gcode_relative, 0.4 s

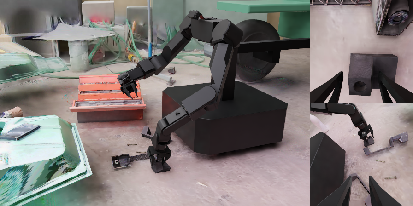R 422 -103 287, -14 88 -46, 89 -9 -44, 29. L 415 271 39, 9 -18 -98, -100 -2 -9, 59. Camera 943 1687 925, -32 -88 -34, -94 34 0

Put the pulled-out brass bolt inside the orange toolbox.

T1 G91 G1 X0.0 Y0.0 Z0.0 A0.0 B0.0 C0.0 S29.8
T2 G91 G1 X0.9 Y-0.6 Z0.5 A0.0 B0.1 C0.0 S59.5
